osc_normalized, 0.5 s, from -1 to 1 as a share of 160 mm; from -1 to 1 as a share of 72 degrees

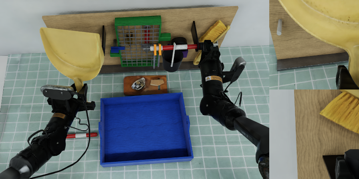R 471 -221 239, 99 -5 -9, -9 0 -100, 24. L 349 191 205, 92 -18 -36, -17 -98 6, 27. Camera 12 -9 858, 45 3 -89, 0 -100 -4

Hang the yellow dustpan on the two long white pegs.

[0.000, 0.000, 0.000, 0.000, 0.000, 0.000, 1.00, 0.363, 0.190, -0.327, 0.112, -0.103, 0.148, 1.00]
